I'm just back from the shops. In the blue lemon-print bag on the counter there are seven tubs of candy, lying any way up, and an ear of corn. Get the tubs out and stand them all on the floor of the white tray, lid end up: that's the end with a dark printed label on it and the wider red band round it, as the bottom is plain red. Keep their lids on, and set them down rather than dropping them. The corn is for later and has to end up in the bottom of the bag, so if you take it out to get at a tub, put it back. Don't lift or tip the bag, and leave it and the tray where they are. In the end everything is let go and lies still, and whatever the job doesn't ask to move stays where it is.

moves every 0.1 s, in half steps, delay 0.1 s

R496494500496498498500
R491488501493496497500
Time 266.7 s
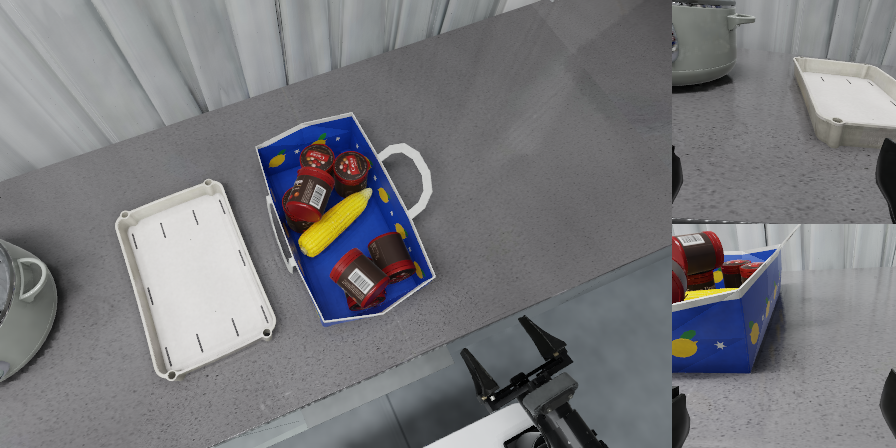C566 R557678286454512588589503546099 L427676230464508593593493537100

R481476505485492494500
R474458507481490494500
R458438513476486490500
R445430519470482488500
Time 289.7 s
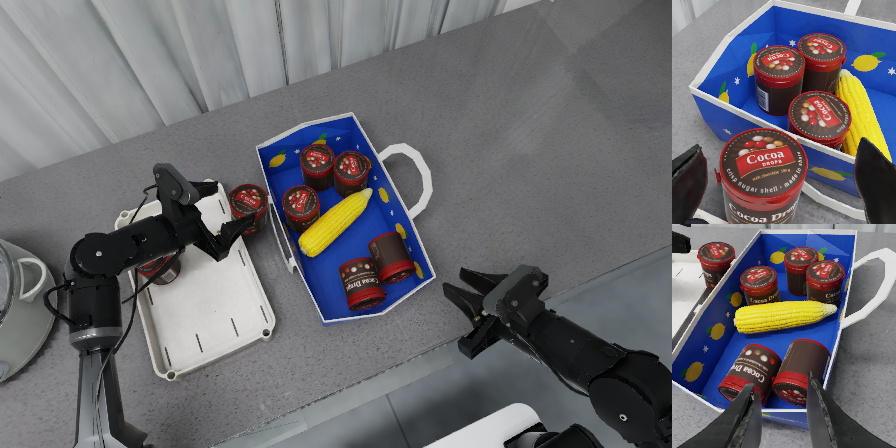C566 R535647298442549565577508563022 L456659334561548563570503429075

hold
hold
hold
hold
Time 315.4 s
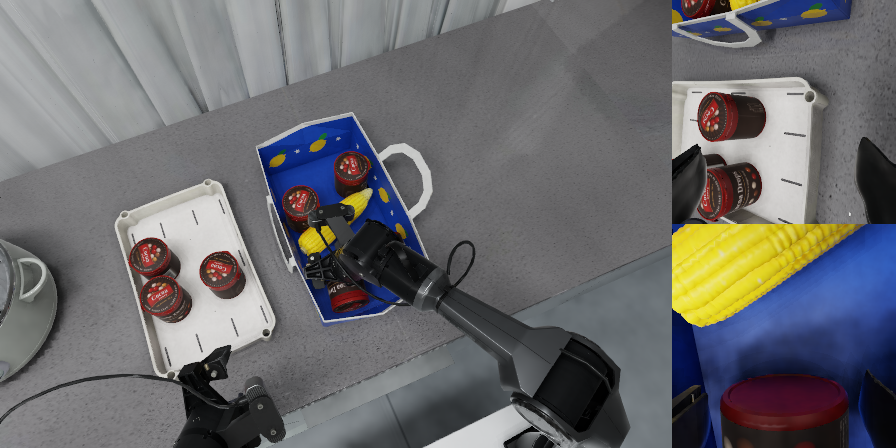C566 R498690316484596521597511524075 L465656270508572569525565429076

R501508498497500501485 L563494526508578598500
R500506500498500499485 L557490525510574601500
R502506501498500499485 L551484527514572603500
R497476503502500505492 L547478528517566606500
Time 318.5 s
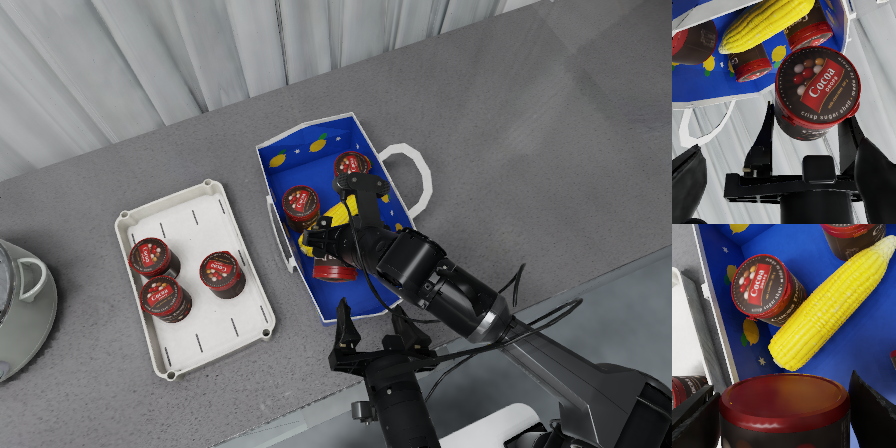C566 R496659320465580549592538503064 L506653291480535592409459495076

L455530553493498495500
L453540567492500493500
L461550575490504492500
L476548570492508493500
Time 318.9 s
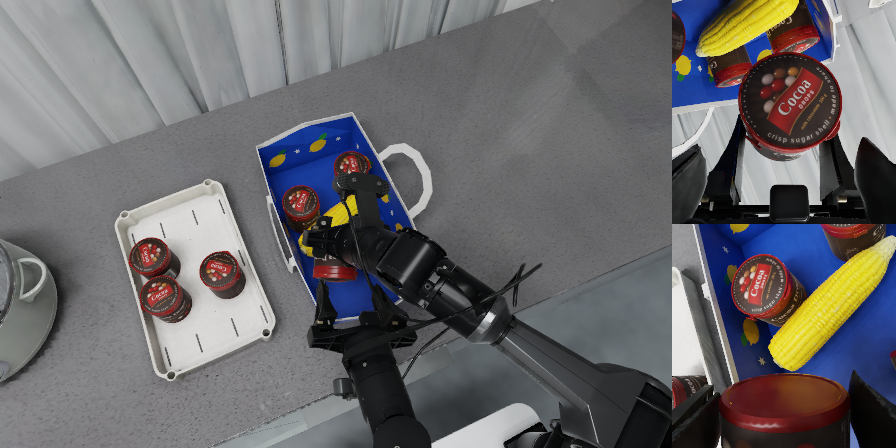C566 R496659320465580549592538504064 L499654299478536591408461493076

L487540564496508494500
L496530548497506497500
L498522536498504499500
L500512522
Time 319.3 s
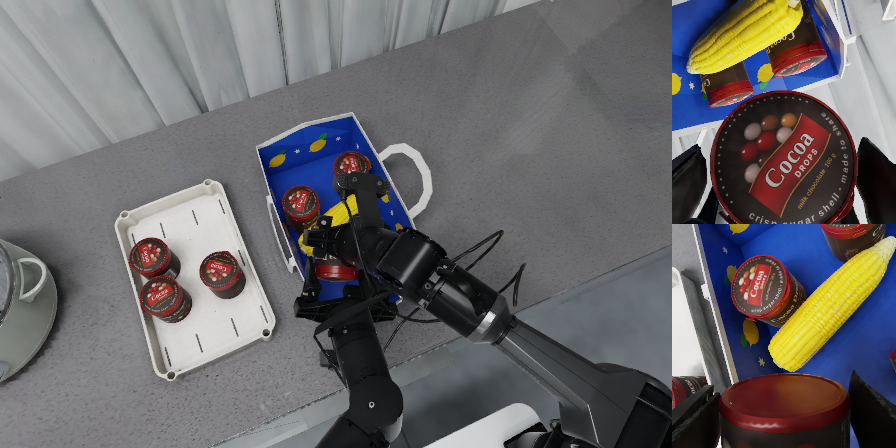C566 R496659320465580549592538504064 L495660308480538590407463496076

L504506512
L504502506499504497492
L504502506499504497492
L504502506499504497485
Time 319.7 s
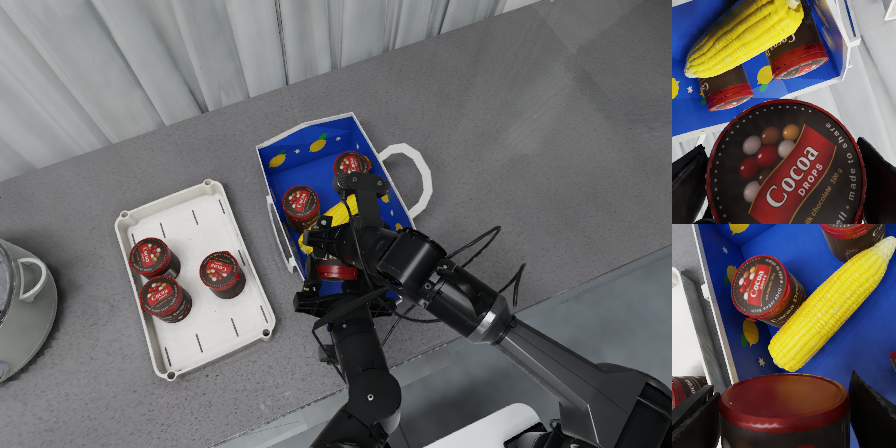C566 R496659320465580549592538504064 L495661310480538590408462496070

L504502506499504497485
L503502503499502497485
L501502503499502497492
L499502502499500497492
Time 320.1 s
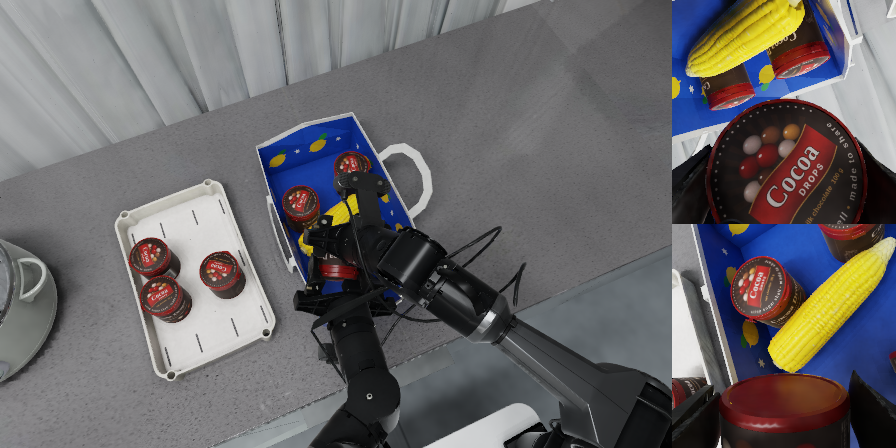C566 R497659321465580550592538503064 L495661310481538590408461497064

R500506496499500497517 L499496502501500498492
R500512494497500497517 L499490502503500499490
R502516494496500494511 L499486502504500500490
R503522493494500493500 L500476500506500500490
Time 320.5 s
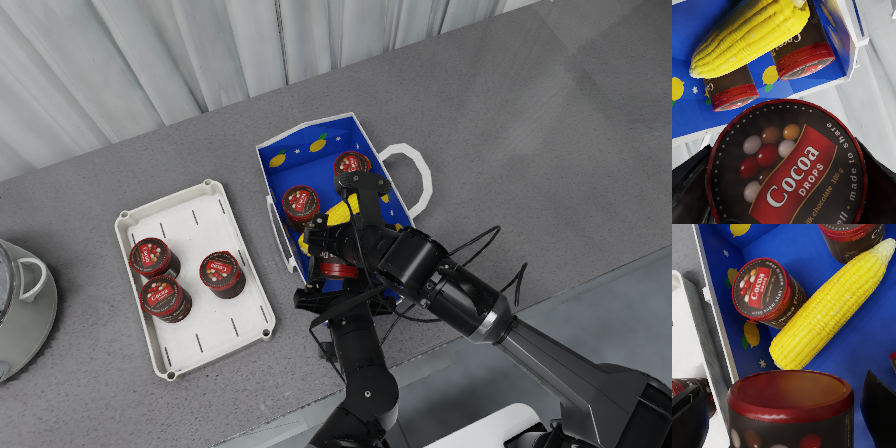C566 R497658321465579550592539503079 L495662311482539590408462498064

R508514486494500493500 L498476499506500500490
R513506479493500495500 L498478499506500500490
R521490465493496506500 L483474495506498507490
R527476455494492515500 L467468491504496512490
R557480445504480512500 L439464490501492520490
